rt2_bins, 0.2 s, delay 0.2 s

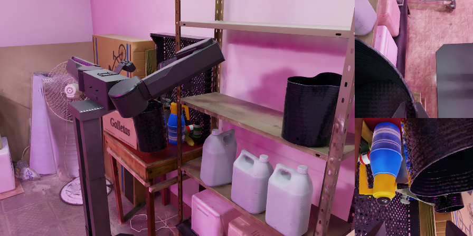R 330 77 415, 31 55 -78, -85 53 4, 46. L 224 191 302, 13 -73 -68, -99 -3 -15, 7. Camera -502 -1208 848, 55 76 -34, 81 -59 0

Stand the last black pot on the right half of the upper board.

0 128 128 127 127 129 128 128 127 129 127 130 130 128 255
